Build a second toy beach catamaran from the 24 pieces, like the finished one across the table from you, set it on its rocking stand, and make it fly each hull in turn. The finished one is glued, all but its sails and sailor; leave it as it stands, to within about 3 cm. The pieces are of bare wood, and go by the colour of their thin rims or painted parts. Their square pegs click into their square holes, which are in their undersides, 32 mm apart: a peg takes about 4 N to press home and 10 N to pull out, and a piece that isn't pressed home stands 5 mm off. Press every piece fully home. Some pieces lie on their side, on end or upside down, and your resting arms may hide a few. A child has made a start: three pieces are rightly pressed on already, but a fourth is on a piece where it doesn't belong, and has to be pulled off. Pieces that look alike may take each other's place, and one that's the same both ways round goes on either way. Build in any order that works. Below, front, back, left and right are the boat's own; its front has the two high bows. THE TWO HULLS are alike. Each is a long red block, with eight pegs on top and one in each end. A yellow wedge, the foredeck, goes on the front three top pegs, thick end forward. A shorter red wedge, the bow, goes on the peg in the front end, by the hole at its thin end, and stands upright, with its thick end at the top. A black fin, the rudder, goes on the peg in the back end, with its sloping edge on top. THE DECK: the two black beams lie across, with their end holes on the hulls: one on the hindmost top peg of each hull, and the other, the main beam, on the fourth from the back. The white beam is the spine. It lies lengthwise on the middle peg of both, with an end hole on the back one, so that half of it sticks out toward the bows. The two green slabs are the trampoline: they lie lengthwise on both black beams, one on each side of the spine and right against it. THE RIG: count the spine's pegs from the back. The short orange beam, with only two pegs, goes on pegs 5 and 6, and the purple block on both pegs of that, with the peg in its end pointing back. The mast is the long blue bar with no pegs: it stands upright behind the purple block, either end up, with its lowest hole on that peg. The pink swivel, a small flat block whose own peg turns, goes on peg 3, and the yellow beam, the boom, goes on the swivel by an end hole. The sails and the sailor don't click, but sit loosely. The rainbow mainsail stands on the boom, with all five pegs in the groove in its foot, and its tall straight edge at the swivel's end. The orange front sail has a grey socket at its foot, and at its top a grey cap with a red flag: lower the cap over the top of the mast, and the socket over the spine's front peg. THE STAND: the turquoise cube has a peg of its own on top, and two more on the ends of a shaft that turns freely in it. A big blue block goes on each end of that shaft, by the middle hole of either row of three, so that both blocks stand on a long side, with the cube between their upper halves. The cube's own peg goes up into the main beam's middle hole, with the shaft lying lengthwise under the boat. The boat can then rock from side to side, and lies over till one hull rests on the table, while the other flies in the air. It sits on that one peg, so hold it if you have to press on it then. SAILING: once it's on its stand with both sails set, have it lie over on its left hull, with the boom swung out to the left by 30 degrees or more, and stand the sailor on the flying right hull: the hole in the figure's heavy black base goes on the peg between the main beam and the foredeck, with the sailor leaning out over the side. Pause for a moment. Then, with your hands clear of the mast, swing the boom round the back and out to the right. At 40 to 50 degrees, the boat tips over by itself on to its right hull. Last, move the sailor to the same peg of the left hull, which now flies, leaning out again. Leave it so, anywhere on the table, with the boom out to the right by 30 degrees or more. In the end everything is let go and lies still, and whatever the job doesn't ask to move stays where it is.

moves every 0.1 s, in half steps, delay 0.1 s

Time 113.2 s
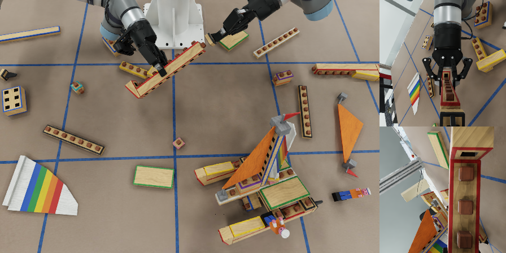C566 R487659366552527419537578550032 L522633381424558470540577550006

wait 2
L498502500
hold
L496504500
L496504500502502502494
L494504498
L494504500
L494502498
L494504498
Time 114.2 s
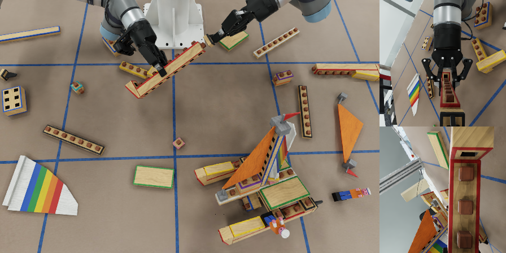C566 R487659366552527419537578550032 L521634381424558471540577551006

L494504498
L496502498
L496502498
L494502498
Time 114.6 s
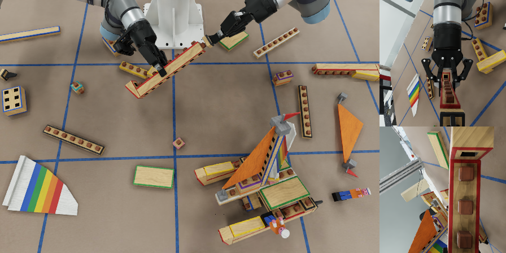C566 R487659366552527419537578550032 L521635381424558472539577551006

L496502498
L496502500
L496504500
L496504500
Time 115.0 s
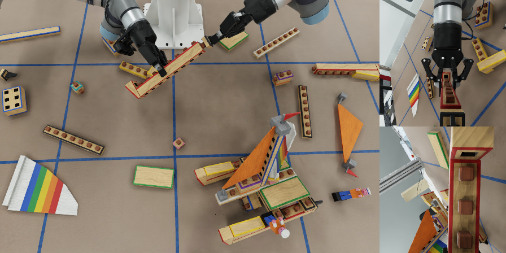C566 R487660366552527419537578550032 L520635381424558472540577551006

L496504500
L496504498
L496502498
L494502498
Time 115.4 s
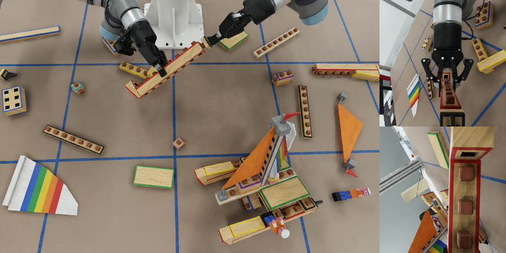C566 R487660366552527419537578550032 L520636380424558472539577551006

L494502498
L494502498
L494504498
L494504500
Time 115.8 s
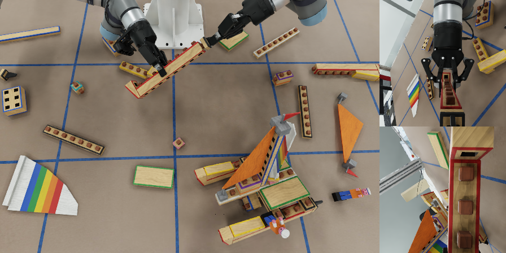C566 R487659366552527419537578550032 L519636380424558472539577551006

L494504500
L494502500
L494502500
L494504498
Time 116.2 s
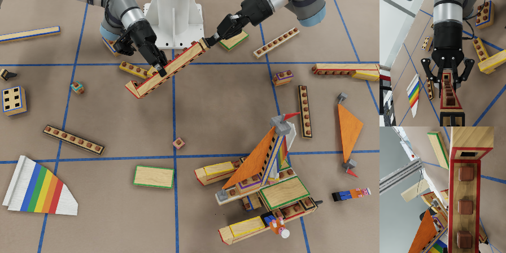C566 R487659366552527419537578550032 L518636380424558472539577551006

L494504498
L494504498
L494504498
L494504498
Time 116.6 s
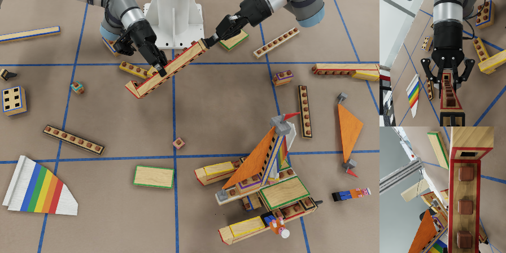C566 R487660366552527419537578550032 L518637380424558472539577551006

L500500500
L500500500
L502498502
hold
L502498502500500500540
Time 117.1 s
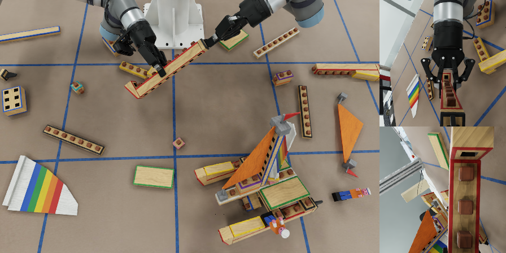C566 R486660366552527419537579550032 L517637379424558472539577551006

L502498502500500500540
L502498502500500500540
L502498500500500500540
L516488505500500500536
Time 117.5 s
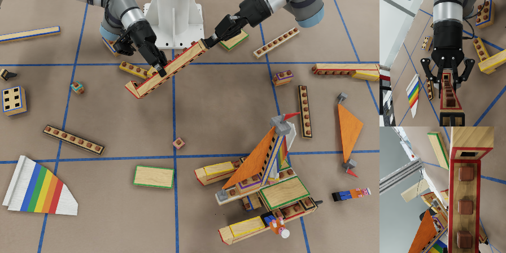C566 R487660366552527419537578550032 L518637380424558472539577551038

L528478509500500500521
R504504494508500498490 L567458521500500500508
R507508488518498495490 L601442529500500500507
R520514461547500490490 L633436533
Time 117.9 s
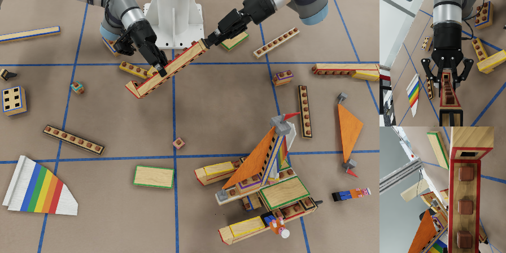C566 R488660366552528420537577551032 L522634381424558472540577551053

R531520435571500483490 L655434534
R555520399597516479490 L651442531
R573518367617530478490 L639450527
R594526380621556480490 L609462521
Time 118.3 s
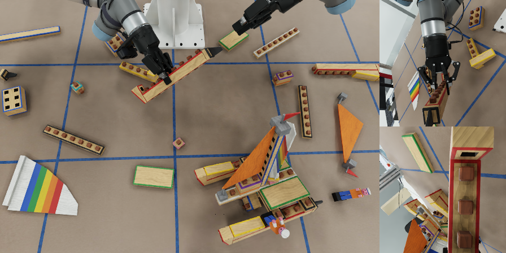C566 R493662357554547431543555571032 L540627385424558472540577551053

R607532401623576486490 L583470516
R617552452617596492490 L554480511
R624570494610610497490 L532488506
R627586532602620503490 L518494503
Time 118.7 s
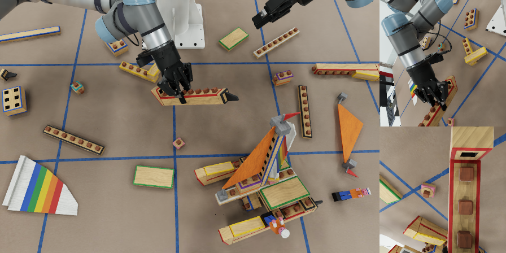C566 R508668347539576448568514572032 L550623387424558472540577551053

R629598558598624507490 L508496500
R625604568591626513490 L504498500
R623606572589626514490
R605596559577614516490
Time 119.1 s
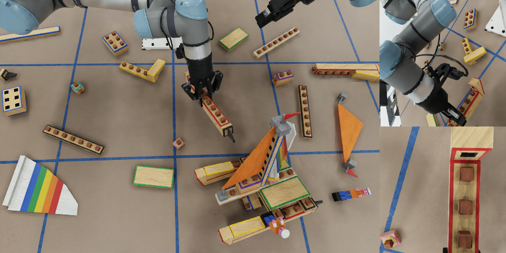C566 R523681354515594471595494530032 L551623387424558472540577551053

R592586547567602515490
R567582529549576512490
R545582518536556510490
R528572507522534507490
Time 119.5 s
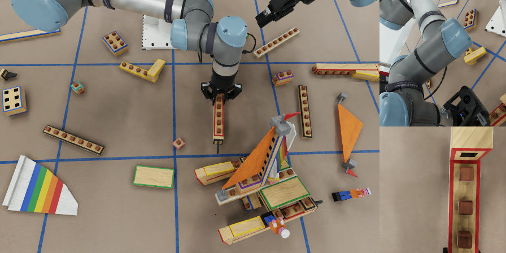C566 R534692360502600494599497490032 L551623387424558472539577551053

R514562503512520505490
R506542498506510502490
R502526496504506502490
R500514498
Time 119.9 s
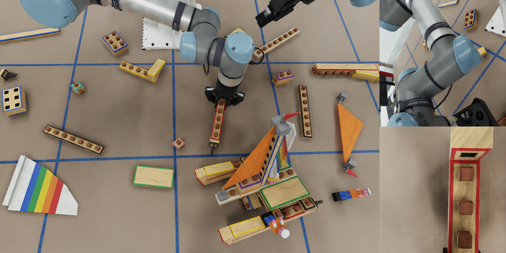C566 R536698360500600499598500482032 L551623387424558472539577551053

R500506498
R498502498
hold
R498500496
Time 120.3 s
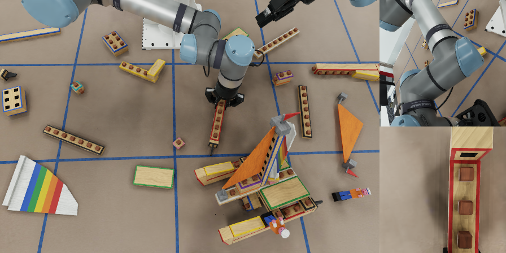C566 R536699361500600499598500481032 L551623387424558472539577551053

R498500496
hold
hold
hold
hold
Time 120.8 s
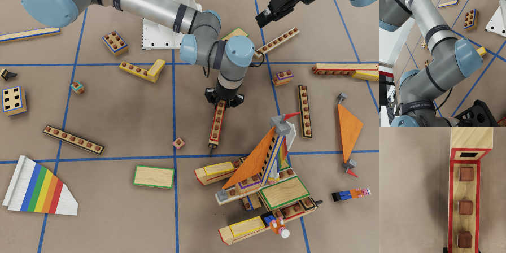C566 R536699360500600500598500481032 L551623387424558472539577551053

hold
R500500502498498500522
R500500502498498500522
R500500502500498500522
R500502504500500500522
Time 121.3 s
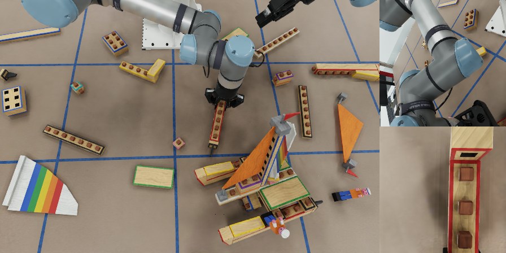C566 R536699360500600499598500481037 L551623387424558472539577551053

R498488504500500500517
R498470504
R492446502500498498500
R488426501
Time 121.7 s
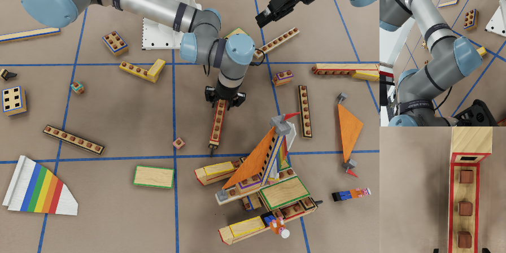C566 R536697360500600499598500482054 L551623387424558472539577551053

R476430499502492496500
R464442496502488494500
R448458499502482492500
R436470501502476490500
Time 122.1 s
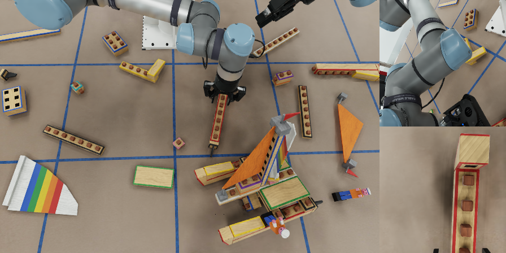C566 R533689361502600499599498486054 L551623387424558472539577551053

R432478503501474488500
R432482505501474488500
R429484509499474488500
R429484511497474486500
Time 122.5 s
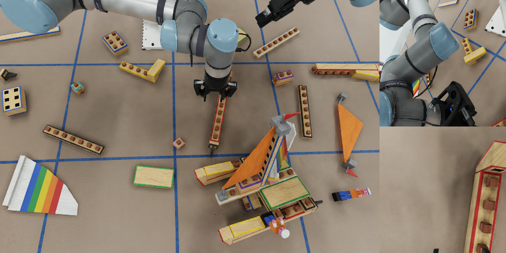C566 R524686362507600500600493498054 L551623387424558472539577551053

R427484512497472484500
R427482514495470484500
R429482517495470484500
R431482517493472484500
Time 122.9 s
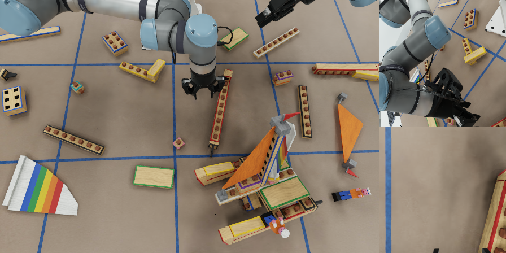C566 R516684364514599500599486510054 L551623387424558472539577551053

R431482519493472484500
R431482521491472482500
R429482523489472481500
R429482525489470479500
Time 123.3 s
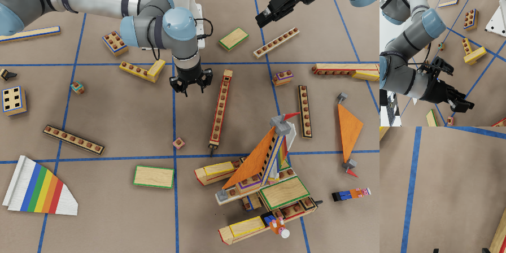C566 R508683366520598499596480521054 L551623387424558472539577551053

R431482527487472481500
R435484529487472481500
R437484529487474481500
R439484527487474483500
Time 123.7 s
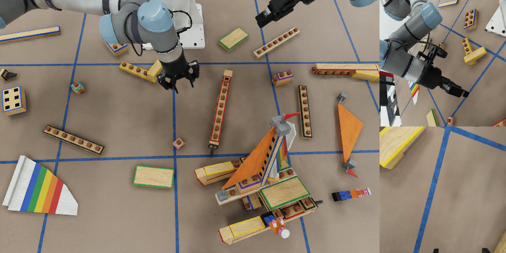C566 R500681369528596496591475533054 L551623387424558472539577551053

R439486527485474483500
R438486529485474481500
R437488529483474481500
R436488531483474481500
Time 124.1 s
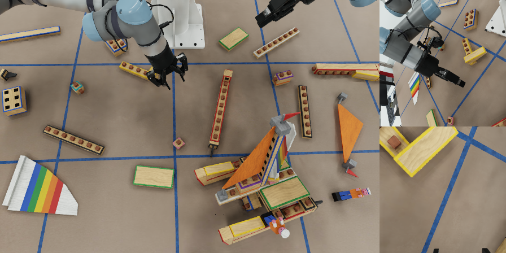C566 R493679373536593494584470545054 L551623387424558472539577551053

R438490529481474483500
R438492529481474483500
R440494529479476485500
R441496527479476485500
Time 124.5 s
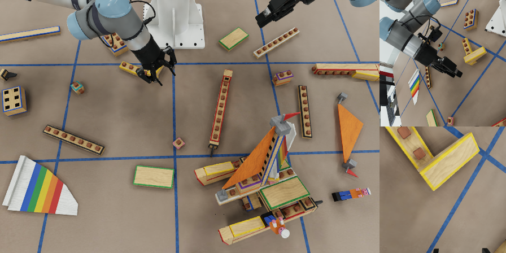C566 R484678377544589491576469557054 L551623387424558472539577551053

R441500527477476485500
R441502527477476485500
R443506527477478487500
R442508529475478487500
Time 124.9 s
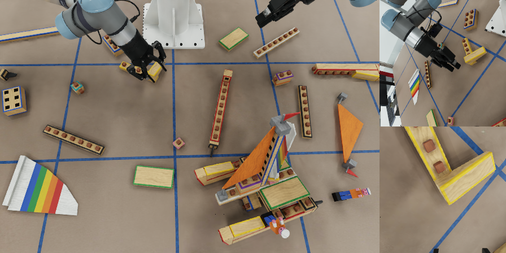C566 R477678380550585487568470567054 L551623387424558472539577551053

R442510529475478489500
R442512529474478491500
R444516531472480491500
R444518531472480493500
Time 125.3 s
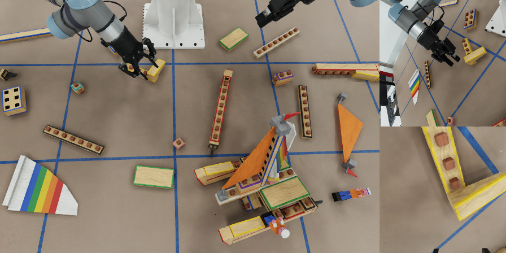C566 R471679383555582483561475575054 L551623387424558472539577551053

R446520533472482493500
R446520535472482495500
R448520537474482495500
R448522541474482495500
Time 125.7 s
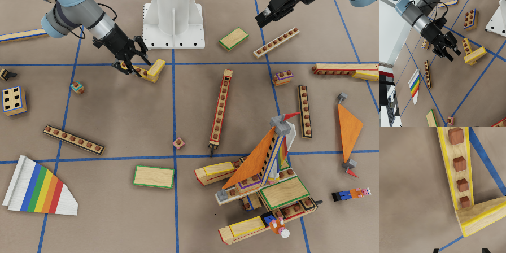C566 R464682387559578478554482582054 L551623387424558472539577551053

R450520544474482497500
R450522544476482497500
R447522551474482497500
R443522557472480497500
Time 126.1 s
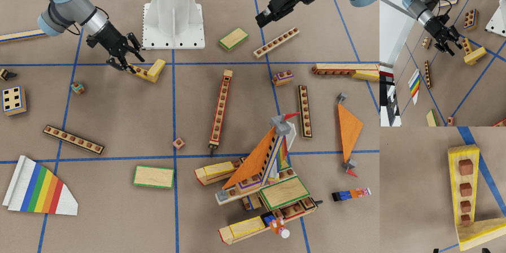C566 R459684393562574475547491588054 L551623387424558472539577551053

R449520554476482497500
R456516546480486497500
R468512532486490497500
R481508519492494498500
